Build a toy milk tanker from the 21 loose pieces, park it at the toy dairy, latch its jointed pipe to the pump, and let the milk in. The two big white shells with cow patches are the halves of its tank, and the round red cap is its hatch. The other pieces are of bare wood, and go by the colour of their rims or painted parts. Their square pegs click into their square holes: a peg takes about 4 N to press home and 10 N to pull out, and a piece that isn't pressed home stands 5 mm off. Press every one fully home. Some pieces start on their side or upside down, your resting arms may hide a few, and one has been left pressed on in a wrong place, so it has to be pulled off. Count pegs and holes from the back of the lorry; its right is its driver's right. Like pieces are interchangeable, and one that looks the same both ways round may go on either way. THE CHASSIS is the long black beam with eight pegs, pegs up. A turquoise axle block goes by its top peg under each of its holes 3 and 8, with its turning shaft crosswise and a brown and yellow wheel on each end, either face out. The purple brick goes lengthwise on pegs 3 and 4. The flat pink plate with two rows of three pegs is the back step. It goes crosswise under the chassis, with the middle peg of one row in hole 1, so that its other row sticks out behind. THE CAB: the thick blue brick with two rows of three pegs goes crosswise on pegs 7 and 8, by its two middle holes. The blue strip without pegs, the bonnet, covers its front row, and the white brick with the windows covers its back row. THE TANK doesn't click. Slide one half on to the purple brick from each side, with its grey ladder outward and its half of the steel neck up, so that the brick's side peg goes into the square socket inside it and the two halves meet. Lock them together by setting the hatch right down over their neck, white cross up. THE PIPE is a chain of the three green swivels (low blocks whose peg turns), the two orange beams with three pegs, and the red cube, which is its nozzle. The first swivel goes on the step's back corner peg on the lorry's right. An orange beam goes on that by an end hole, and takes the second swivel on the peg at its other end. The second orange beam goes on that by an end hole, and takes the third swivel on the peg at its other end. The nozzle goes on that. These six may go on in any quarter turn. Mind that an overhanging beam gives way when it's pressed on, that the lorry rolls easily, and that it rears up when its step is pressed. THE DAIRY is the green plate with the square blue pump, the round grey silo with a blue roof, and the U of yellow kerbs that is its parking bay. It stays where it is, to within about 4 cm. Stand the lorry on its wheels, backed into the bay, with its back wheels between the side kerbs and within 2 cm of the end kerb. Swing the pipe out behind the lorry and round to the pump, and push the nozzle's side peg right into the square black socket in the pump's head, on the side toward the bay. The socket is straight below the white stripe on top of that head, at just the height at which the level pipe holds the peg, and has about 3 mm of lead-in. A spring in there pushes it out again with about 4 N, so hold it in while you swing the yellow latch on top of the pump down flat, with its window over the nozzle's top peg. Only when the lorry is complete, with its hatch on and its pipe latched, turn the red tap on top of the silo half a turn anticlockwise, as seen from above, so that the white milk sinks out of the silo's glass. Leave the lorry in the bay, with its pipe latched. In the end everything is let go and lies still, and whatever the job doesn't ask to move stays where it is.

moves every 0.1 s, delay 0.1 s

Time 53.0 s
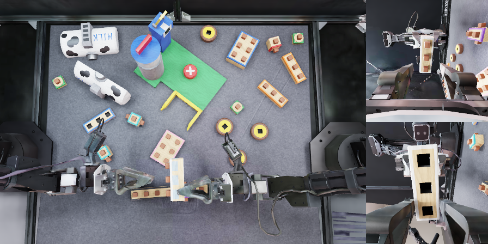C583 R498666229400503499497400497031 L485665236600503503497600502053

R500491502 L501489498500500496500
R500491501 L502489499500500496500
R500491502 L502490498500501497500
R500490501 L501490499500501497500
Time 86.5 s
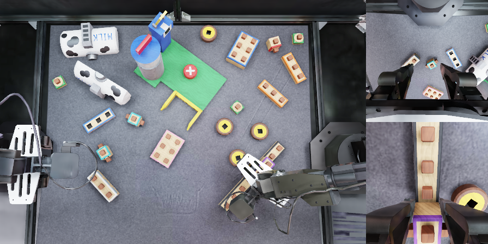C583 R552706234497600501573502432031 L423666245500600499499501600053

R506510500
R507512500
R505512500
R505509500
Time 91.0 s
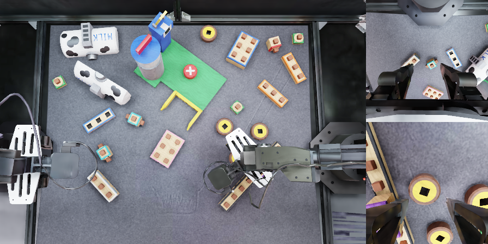C583 R542701248497600501556503417052 L423666245500600499499501600053

R505505499
R506505500
R505504500
R505504500
R505504499
R505504500
R506504500
R505504500
R506504500
R505504499
R505510499
R505515498
R504512498
R505512499
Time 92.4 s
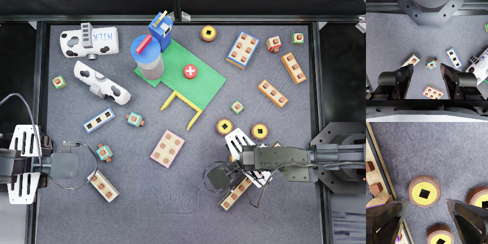C583 R542704248497600501556503417052 L423666245500600499499501600053

R505512498
R506513499
R506510499
R506513499
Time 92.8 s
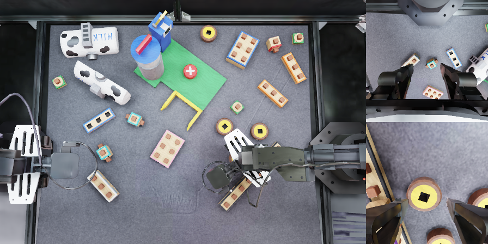C583 R542705248497600501556503417053 L423666245500600499499501600053

R505515499
R505517499
R506517498
R504516498
R505516498
R506518498
R505517498
R506517499
R505516498
R506517498
R506517499500501497500
R505517498
R505517499
R505517499
R505517500
R506517499500501497500
R505517498
R504517499
R505517499
R505517498499501497500
R505517498499501497500
R505517499500501497500
R505517499
R505509499
R505501499
R507499497
R508497496500502497500
R506502497
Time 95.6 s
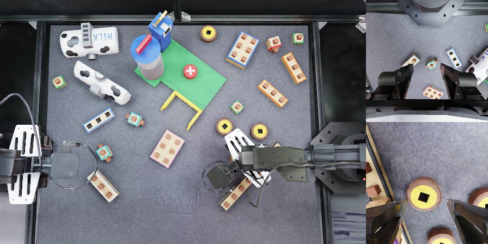C583 R543705248498600502555502416053 L423666245500600499499501600053

R504506497
R503509497
R504509497
R506511497
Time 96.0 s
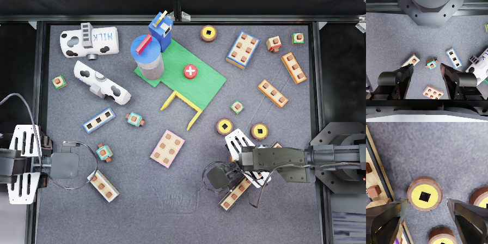C583 R542705248497600502555503416053 L423666245500600499499501600053

R505513498
R505515498
R505514499
R506509499
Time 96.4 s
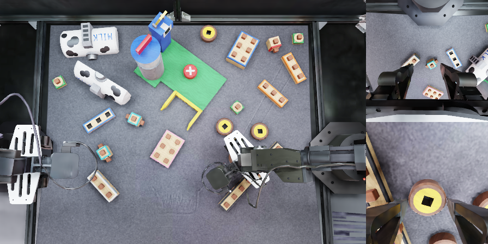C583 R542708247497600502555503417053 L423666245500600499499501600053

R506505499
R506504499
R506505499
R506504499
R507504499
R506504499
R506504499
R506504499
R506504500
R505504499
R506504499
R506504499
R506504499
R505503500
R507504499
R506503499
R505503499499500498460
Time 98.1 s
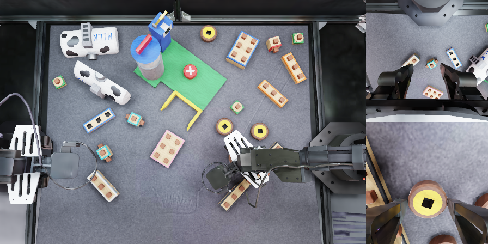C583 R542709247497600502555503417053 L423666245500600499499501600053

R505504499499500498460
R506504499499501498460
R505504498500501498460
R506504499500501498460
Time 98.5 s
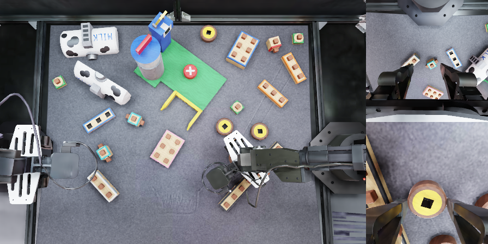C583 R542709247497600501555503417051 L423666245500600499499501600053

R506504499
R506504499
R506503499
R506504499
R505503499
R504503499
R505503499
R504503500
R504503499
R505503499
R505503499
R505503500
R505503499
R506503500
R506503499
R505491499
R505478499
R501460498
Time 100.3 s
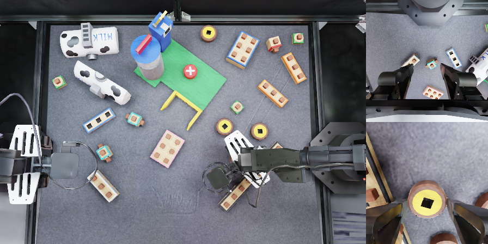C583 R544707247500600502555502417051 L423666245500600499499501600053

R495448497
R479452483499493501490
R464461469499486501490
R451477455499480501490
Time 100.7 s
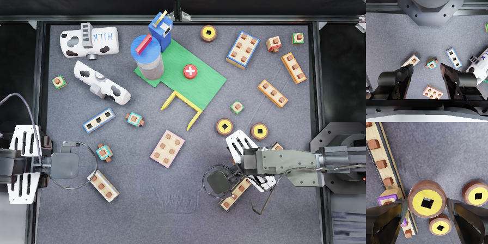C583 R538691244499600502560502420051 L423666245500600499499501600053

R445490450499478500490
R443496446499477501490
R443499445500477501490
R451503449500479501490
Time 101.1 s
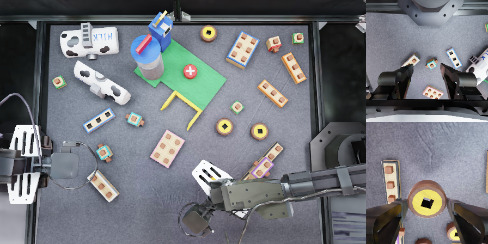C583 R519690226498600501580502440051 L423666245500600499499501600053

R457507454500481501490
R474514471499489501490
R487518485499495501490
R495511493
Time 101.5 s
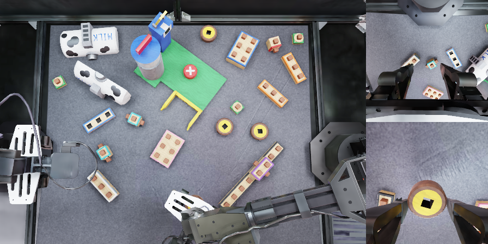C583 R509695216498600501588502453051 L423666245500600499499501600053

R497503496
R499498497
R499497497
R499496497
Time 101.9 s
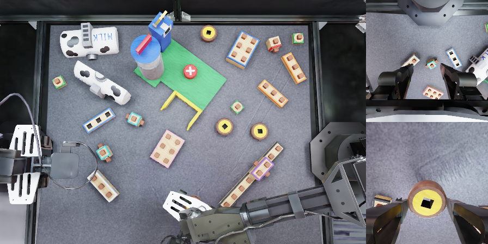C583 R509697215498600501589502454051 L423666245500600499499501600053

R498496497
R499497498
R499496497
R499496497
R499496498
R499496497
R499496497
R500497498
R499497497
R500497497
R499496497
R498500496499510501490
R497504496500521501490
R496507494500530501490
R494508491499534502490
R494508492499527502490
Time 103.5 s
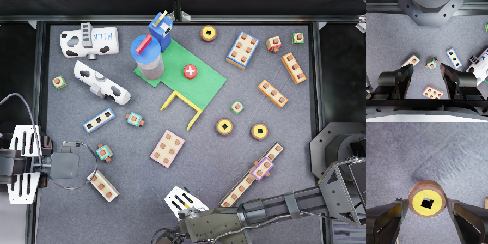C583 R508700215498600502567503426051 L423666245500600499499501600053

R495510493499519502490
R496511494500509502490
R498513495500503501490
R499513495
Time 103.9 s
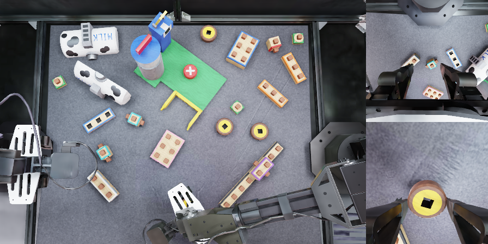C583 R506705214497600502554504416051 L423666245500600499499501600053

R501514498
R503510498
R503504498
R502500498
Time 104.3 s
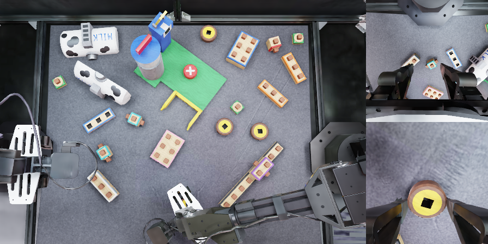C583 R506708213497600502554504416051 L423666245500600499499501600053

R502500498
R502500498
R502500498
R502498498
R502499497
R502500498
R502498497
R503499498
R503500498
R502499498
R502498498
R501497498
R502498497
R502499498
R501498498
R502498499
R501499499
R501498499
R501499498
hold
R501499499
hold
R501498499
R500498499
R501498499
R501498499500500500514 L503504499494508501500
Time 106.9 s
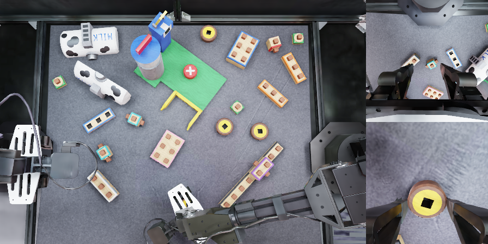C583 R506709213497600502554504416051 L423666245500600499499501600053

L506509498489517503500
R500486499 L511517498480526502500
R499472499 L515522497474533500500
R500453498 L519526497469534493500
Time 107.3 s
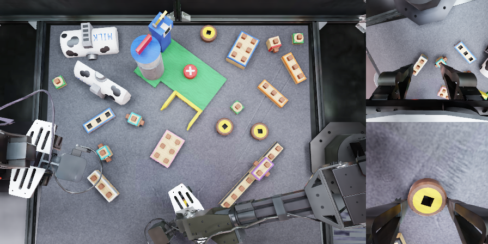C583 R507707214499600503554503416053 L427670244496598479532522592053

R498440499499501503500 L521527497467532485500
R514437507498505503500 L525526498469526474500
R528439516498508503500 L527526500471521466500
R546448526499512501500 L530525504479513459500
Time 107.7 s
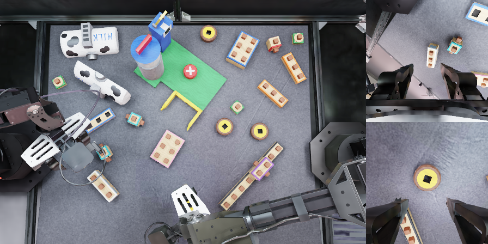C583 R512688215497600502551503414053 L435680245507583444573534559053

R556458532499514500500 L530525508485507455500
R561465536500515500500 L523527507491502465500
R563468536500516500500 L516529505494498477500
R566472535500516499500 L508527500496498489500
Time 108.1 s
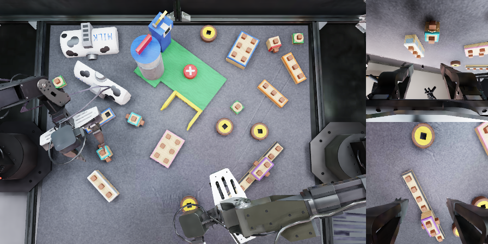C583 R533674226497600502534503406053 L443690248536565434586503550053

R567474534499516499500 L503523499496497496500
R570478534500516499500 L500513497497498499500
R570481531500516498500 L500504497
R566485528500515498500 L499500496
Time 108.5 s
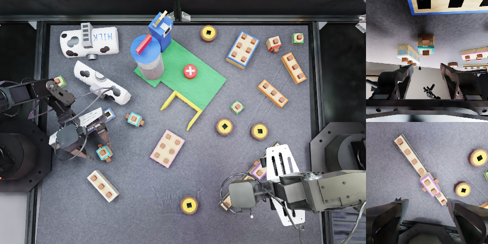C583 R557664238496600502516502401053 L444696248540563433586501552053

R562488527500515497500 L498499496
R544501519500511497500 L498498496
R528513512500507497500 L498498496
R512514506500504497500 L498498496
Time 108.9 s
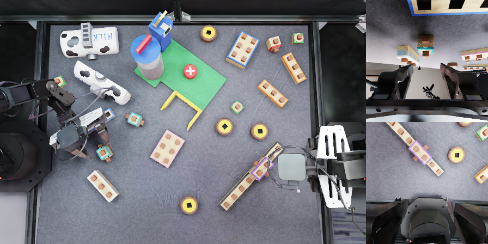C583 R574662245497600502503502400053 L444696248540563433585501552053

R504509503 L499498497
R500506502 L498498496
R499504501 L499498497
R499504501 L498498497
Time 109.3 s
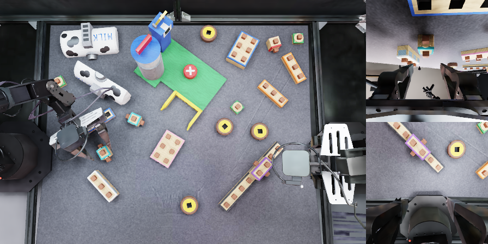C583 R575663245497600501502501400053 L444696248540563433585501552053

R499504501 L499498497
R499504502 L498498496
R499504501 L498498496
R499504501 L498498496
R499504501 L498498497
R499505501 L499498497
R499504501 L499498498
R499504502 L499498497
R499504502 L499498498
R500505501 L498498497
R499504502 L499498498
R499504501 L498498497
R499504501 L499498497
R500505502 L499498497
R498503501 L498498497
R499503501 L498505498
R499504501 L497511498
R499504501 L497515499
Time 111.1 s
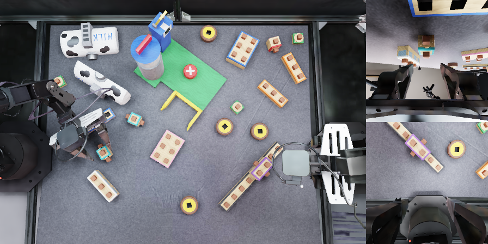C583 R575663245497600501502501400053 L444698248540563433586500552053

R499504501 L497517498
R499504501 L498511498
R499504501 L498510497
R498504501 L498509497
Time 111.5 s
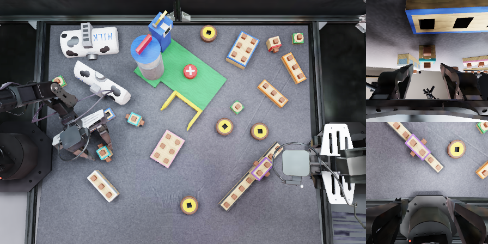C583 R575663245497600501502501400053 L444703248540563433585501552053

R499504501 L498510497
R499504501 L498507497
R499504501 L498507498
R499504501 L498506498
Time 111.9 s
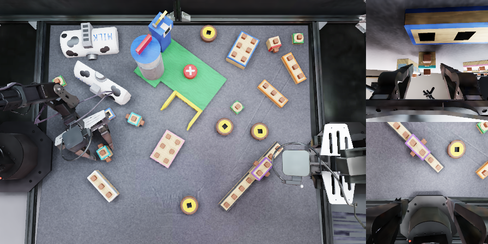C583 R575663245497600501502501400053 L444706248540563433585501552053

R499504501 L498507498
R499504501 L498507497
R499504501 L498504498
R499504501 L498501498
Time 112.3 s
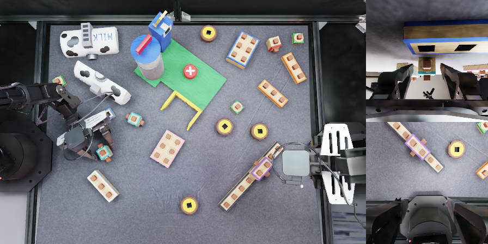C583 R575663245497600501502501400053 L444708248540563433585501552053

R499504501 L498499496
R499503501 L498499496
R499504501 L498499498
R499503501 L498499497
R499503501 L498499496
